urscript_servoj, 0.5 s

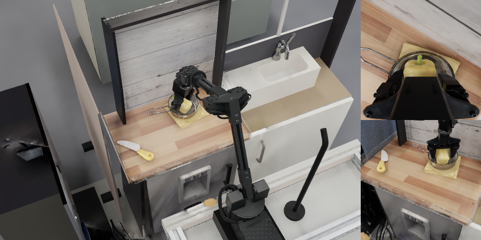R joints 0 30 0 7 53 -36, 405 7 37, 12 7 -99, 50 -86 0, 51. Camera -428 374 1196, 54 -23 -81, -40 -92 0
servoj([-0.0086, 0.5254, -0.0060, 0.1210, 0.9198, -0.6231])
rq_move(3)

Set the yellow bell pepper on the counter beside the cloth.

servoj([-0.0086, 0.5255, -0.0051, 0.1210, 0.9194, -0.6295])
rq_move(255)
